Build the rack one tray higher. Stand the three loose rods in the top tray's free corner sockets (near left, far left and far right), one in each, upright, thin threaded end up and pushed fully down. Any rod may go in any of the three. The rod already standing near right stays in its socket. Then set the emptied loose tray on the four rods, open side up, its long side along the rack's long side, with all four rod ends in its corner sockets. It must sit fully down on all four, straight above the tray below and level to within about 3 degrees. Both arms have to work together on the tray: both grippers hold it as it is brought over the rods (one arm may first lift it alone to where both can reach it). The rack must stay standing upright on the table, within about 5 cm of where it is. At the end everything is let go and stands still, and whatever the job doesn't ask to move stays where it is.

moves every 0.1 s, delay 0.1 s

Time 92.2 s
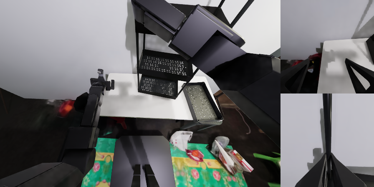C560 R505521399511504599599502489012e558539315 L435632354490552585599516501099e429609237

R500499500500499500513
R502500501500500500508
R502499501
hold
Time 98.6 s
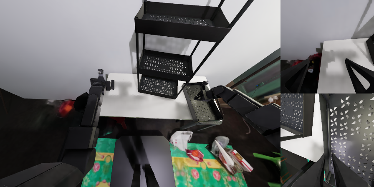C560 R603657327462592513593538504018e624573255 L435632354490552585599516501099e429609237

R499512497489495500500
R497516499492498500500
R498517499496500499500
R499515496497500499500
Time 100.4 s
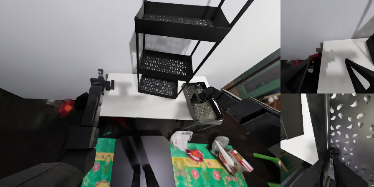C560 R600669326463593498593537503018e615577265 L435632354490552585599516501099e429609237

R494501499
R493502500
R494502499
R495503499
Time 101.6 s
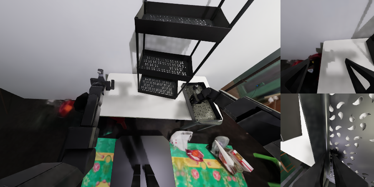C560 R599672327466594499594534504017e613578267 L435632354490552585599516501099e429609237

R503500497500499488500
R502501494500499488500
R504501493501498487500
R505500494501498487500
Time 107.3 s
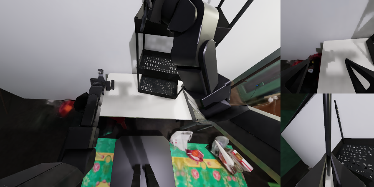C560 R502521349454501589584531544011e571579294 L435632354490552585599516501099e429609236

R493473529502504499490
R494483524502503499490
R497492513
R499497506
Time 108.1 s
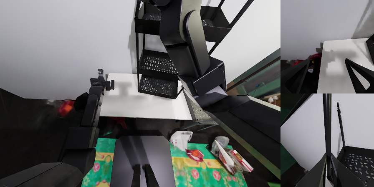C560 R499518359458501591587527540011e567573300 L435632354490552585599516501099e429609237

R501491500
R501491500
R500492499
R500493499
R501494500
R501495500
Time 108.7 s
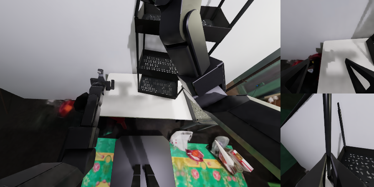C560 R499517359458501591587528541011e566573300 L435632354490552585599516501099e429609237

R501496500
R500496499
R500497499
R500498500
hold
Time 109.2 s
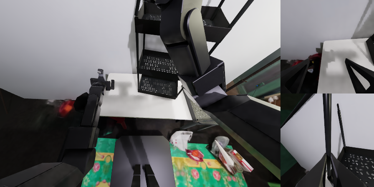C560 R499517359458501591587528541011e566573300 L435632354490552585599516501099e429609237

hold
R500499499
R499498498
R499498497500500499490
R498498496
R498497495
R498498495501500498490
R497498495
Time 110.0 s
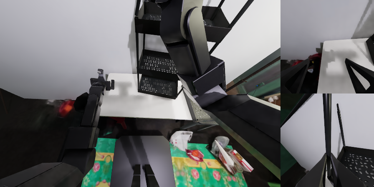C560 R500517359458502591587528540011e566572301 L435632354490552585599516501099e429609237

R497499496
R497500497
R497501497
R497501497
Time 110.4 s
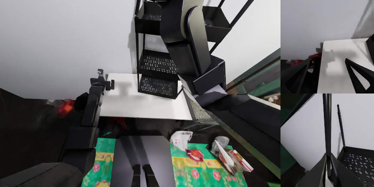C560 R499516358458502591588527540011e566572301 L435632354490552585599516501099e429609237

R499500498
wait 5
R500501500
R500502500
R500503500
R500504499
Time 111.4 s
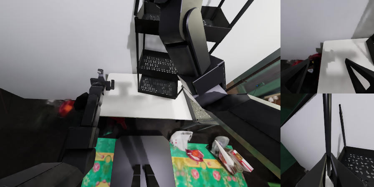C560 R498516358457501591587526541011e566572301 L435632354490552585599516501099e429609237

R501505500
R501508500
R501507501
R501505501
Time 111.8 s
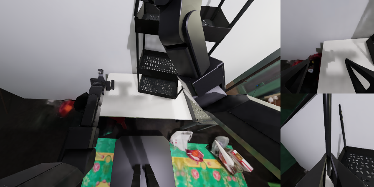C560 R498517357458500591587527541011e566573300 L435632354490552585599516501099e429609237

R501503501
R501503501
R501503501
R501503501
R501502501
hold
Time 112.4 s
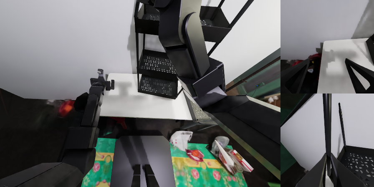C560 R499518357458501591588526541011e566573300 L435632354490552585599516501099e429609237

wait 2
R500502501499499501490
R500504501
R503504502
R503505502
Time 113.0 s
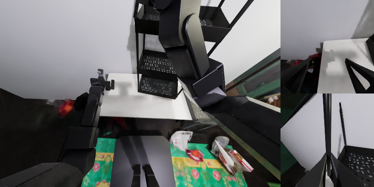C560 R498518357457499590587526542011e567574300 L435632354490552585599516501099e429609237

R503505502
R503506502
R505506503
R506506504
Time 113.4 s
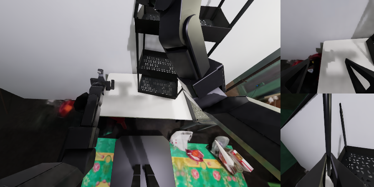C560 R498518357456499590587526543011e567574299 L435632354490552585599516501099e429609237

R505506504
R504505504
R503505503
R503505503
R503505503
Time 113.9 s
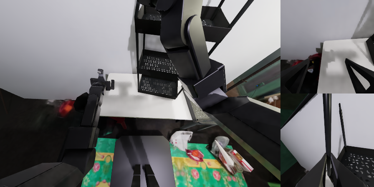C560 R499518357456499590587526542011e568575299 L435632354490552585599516501099e429609237

R502504503
R501504502
R501498501
R501496501
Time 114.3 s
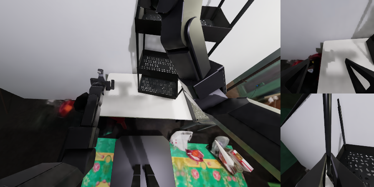C560 R499520358456501590587527542011e568575298 L435632354490552585599516501099e429609236

R501496501
R501496501
R500496501
R500497501
R500499500
R498499499502501496490
R496499497503501493490
R493500496504500492490
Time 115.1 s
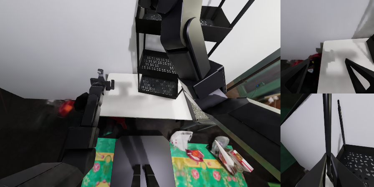C560 R499520358458502591588524541011e568575299 L435632354490552585599516501099e429609236

R492499495505499491490
R494500496503499494490
R494499496503500494490
R492500495504500492490
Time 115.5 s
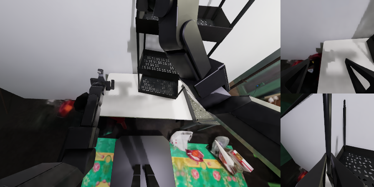C560 R498521357458501591590514541011e570573300 L435632354490552585599516501099e429609237

R493499496503499494490
R494500496502499495490
R493501495503499494490
R493502495504499494490
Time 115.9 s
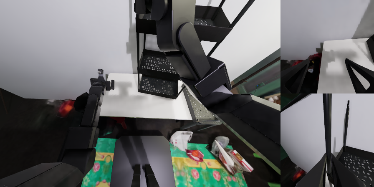C560 R496522356458502591591505541011e570571301 L435632354490552585599516501099e429609237

R494502496503499495490
R495500497502499497490
R496500497
R497500497
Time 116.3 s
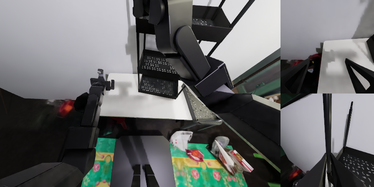C560 R495522356458501591591502542011e571571301 L435632354490552585599516501099e429609237

R497500497
R497500497
R497500497
R497500498
R498500498
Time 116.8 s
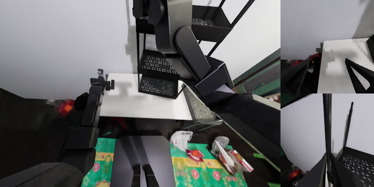C560 R495522356458501591591501542011e571571301 L435632354490552585599516501099e429609237

R498500498
R498500498
R498500498
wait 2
R499498500
R500497500
R500497500
R501497500
R501497500499500500507
R501497500
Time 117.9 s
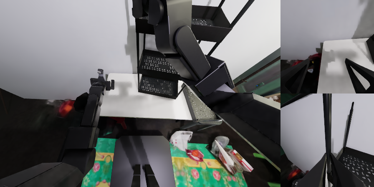C560 R495522355458502591591500542011e571570301 L435632354490552585599516501099e429609237

R501497500
R500497500
R500497500
R501497500500500501508
R501498500
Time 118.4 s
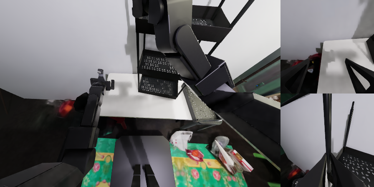C560 R495522355458502591591500542012e571570301 L435632354490552585599516501099e429609237

R501498500
R500498500
R501498500
R501498500501500501514
hold
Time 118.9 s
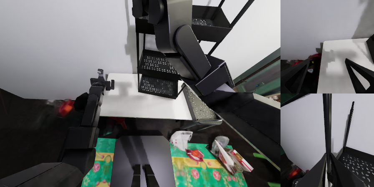C560 R494522355458502591591500542016e571570301 L435632354490552585599516501099e429609237

R501499500500500500495
R501498500500500500488
R501498500500500500493
hold
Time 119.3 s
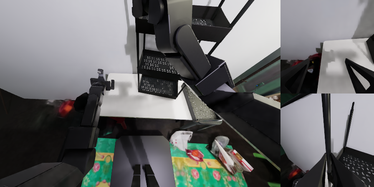C560 R494522355458502591591500542012e571570301 L435632354490552585599516501099e429609237

hold
hold
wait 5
R500499501500500500513
R500499501500500500513
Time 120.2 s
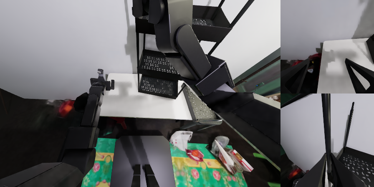C560 R494522355457502590590500543017e572570301 L435632354490552585599516501099e429609237

R500500501500501500508
hold
hold
hold
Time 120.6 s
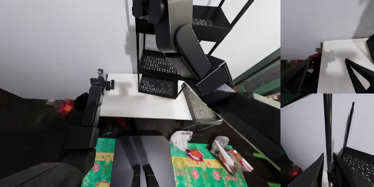C560 R494522355457502590590500543024e572570301 L435632354490552585599516501099e429609237

hold
hold
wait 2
R502499496500500500511
R504498493500500500511
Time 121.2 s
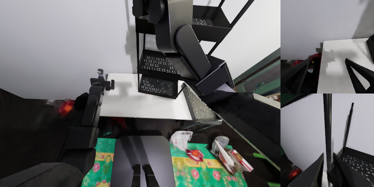C560 R495522355458502591591500542029e572570301 L435632354490552585599516501099e429609237

R505496486501499500506
R508495480
R514495471
R516496463
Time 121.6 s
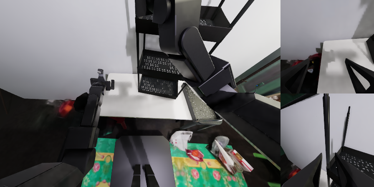C560 R499520349459502591591500541034e574571300 L435632354490552585599516501099e429609237

R523510465500502503500
R529524470498504505500
R535548477494506506500
R541553482496509507500e524547444
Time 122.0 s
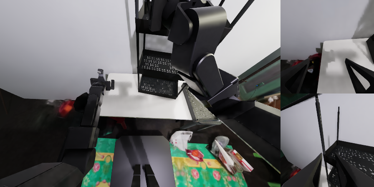C560 R511528339467500594594508533034e580580290 L435632354490552585599516501099e429609236

R541560484493510507500e522546436
R545558487492513509500
R547552487493515508500
R548553486492516506500
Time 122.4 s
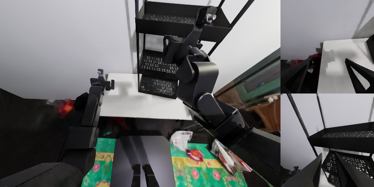C560 R528552333484506598597521515034e588596266 L435632354490552585599516501099e429609236

R547553484491517506500
R548553483490518505500
R548553483489520505500
R549554483487521504500e496512450
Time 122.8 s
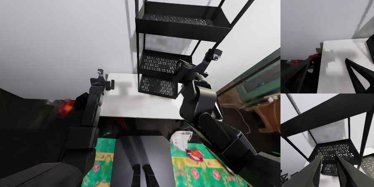C560 R547573326508519598594531486034e591603245 L435632354490552585599516501099e429609236

R549554483487522504500e491511454
R550554481487524505500
R547553481486523505500
R549552480486523504500
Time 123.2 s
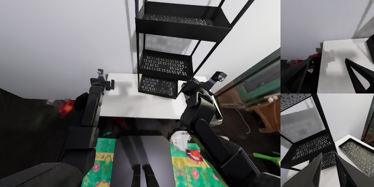C560 R568593318537536586582531452034e589606229 L435632354490552585599516501099e429609237

R549552478486523504500e479507466
R550552476486524504500e473508467
R551553471486526507500
R553550473486524505500
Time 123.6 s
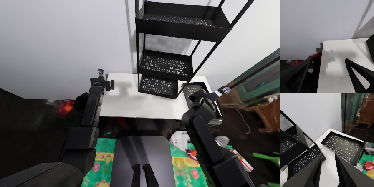C560 R587613309558553562559525423034e582609219 L435632354490552585599516501099e429609237

R556546472486524503500e480504487
R554547470485524504500e473506490
R548552465486525507500
R548551470487522505500
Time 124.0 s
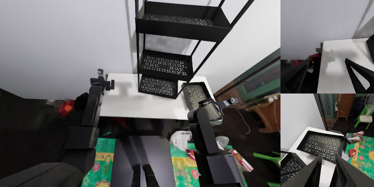C560 R607632297569567529529512405034e575610216 L435632354490552585599516501099e429609237

R544544478490519503500e484504511
R536541483492515502500e479505514
R517542485494512504500
R508539488494507504500
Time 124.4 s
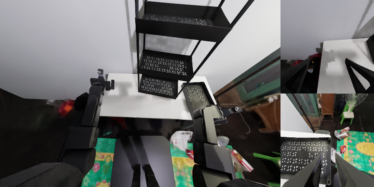C560 R622647289572569507508502400034e571611219 L435632354490552585599516501099e429609237

R505525494497504503500
R501516497499503502500
R498509499
R496506500
